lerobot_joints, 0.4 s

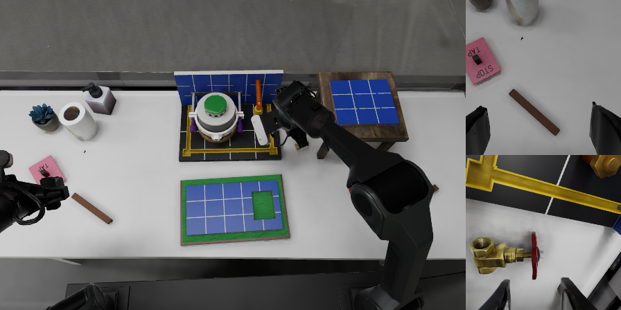R joints 26 117 -92 -21 57 -71, 433 -155 104, 31 -16 -94, 92 32 25, 30. L joints 28 49 -53 -17 65 25, 209 358 282, 59 8 -80, 12 -99 -1, 69. Camera 3 5 849, 42 -1 -91, -2 -100 0
{"right_j1.pos": 26.1, "right_j2.pos": 116.9, "right_j3.pos": -91.7, "right_j4.pos": -20.9, "right_j5.pos": 56.8, "right_j6.pos": -71.0, "right_grip.pos": 32, "left_j1.pos": 27.6, "left_j2.pos": 49.1, "left_j3.pos": -52.9, "left_j4.pos": -16.7, "left_j5.pos": 64.9, "left_j6.pos": 25.4, "left_grip.pos": 71}

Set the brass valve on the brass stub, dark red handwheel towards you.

{"right_j1.pos": 24.3, "right_j2.pos": 119.5, "right_j3.pos": -90.7, "right_j4.pos": -21.3, "right_j5.pos": 53.6, "right_j6.pos": -71.1, "right_grip.pos": 31, "left_j1.pos": 27.6, "left_j2.pos": 49.1, "left_j3.pos": -52.9, "left_j4.pos": -16.7, "left_j5.pos": 64.9, "left_j6.pos": 25.4, "left_grip.pos": 72}
